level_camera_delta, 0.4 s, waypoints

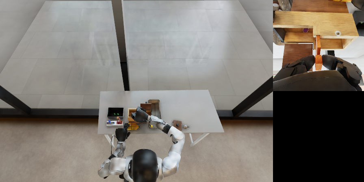R 4 1029 468, -6 69 72, -100 -3 -6, 10, tips -18 90 121, -16 108 113, -53 60 56. L -70 1147 382, 41 68 60, 4 -67 74, 50, tips 5 53 129, 5 111 133, 42 40 59. Camera 1204, -1 85 53, 100 1 0

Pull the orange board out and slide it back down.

R501507508477500500490t500500500i500501500 L500500500500500500506t500501500m500500500
